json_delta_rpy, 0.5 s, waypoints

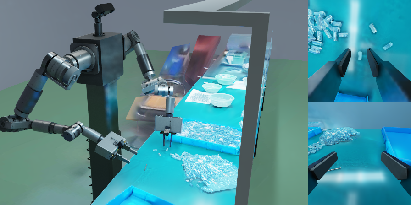R 368 -412 112, 93 0 -37, 0 -100 -1, 80. L 450 -102 41, 3 -28 -96, -99 -11 0, 28. Camera 946 -1678 893, -32 88 -34, 94 34 0

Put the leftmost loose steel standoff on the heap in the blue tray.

{"right": {"position": {"x": 0.0, "y": 0.0, "z": 0.1}, "rotation": {"roll": 0.0, "pitch": 0.0, "yaw": 0.1}}, "left": {"position": {"x": -1.7, "y": 6.2, "z": -22.9}, "rotation": {"roll": 0.0, "pitch": 0.1, "yaw": -2.9}, "grip": 0.30}}
